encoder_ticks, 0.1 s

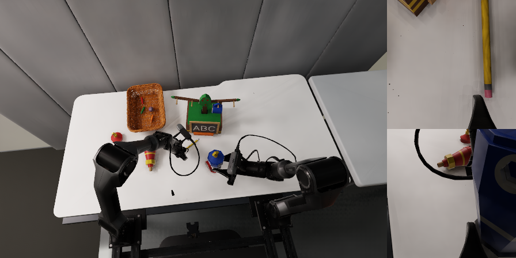R joints 9 89 -8 -64 -56 12, 191 -90 138, 34 84 -43, 93 -38 1, 43. L joints -34 111 -58 -10 20 31, 310 58 41, 18 -28 -94, -83 -56 0, 31. Camera -80 21 982, 47 -3 -88, -9 -100 -1
2151,3063,1952,1316,1416,2185,43,1664,3306,1388,1930,2273,2401,31

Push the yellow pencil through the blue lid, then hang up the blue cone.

2151,3063,1952,1316,1416,2185,30,1659,3353,1374,1912,2234,2419,29
